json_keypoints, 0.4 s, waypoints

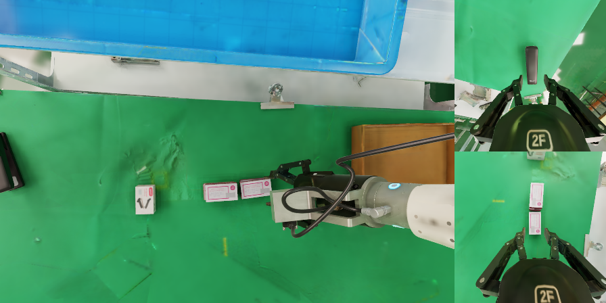R 377 -155 63, -4 42 -91, 100 9 0, 50. L 460 400 71, 1 0 -100, -32 95 0, 55. Camera 467 -11 679, -1 -9 -100, -2 -100 9
{"right": {"points": [381.5, -205.3, 171.8, 342.3, -158.0, 63.0, 411.7, -152.0, 62.9]}, "left": {"points": [458.8, 399.4, 190.8, 448.1, 435.3, 70.8, 472.1, 364.4, 70.8]}}

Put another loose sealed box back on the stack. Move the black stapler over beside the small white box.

{"right": {"points": [381.6, -193.8, 162.8, 342.1, -146.4, 54.1, 412.0, -140.2, 54.0]}, "left": {"points": [446.8, 391.3, 148.6, 437.0, 424.3, 28.5, 458.7, 358.5, 28.6]}}
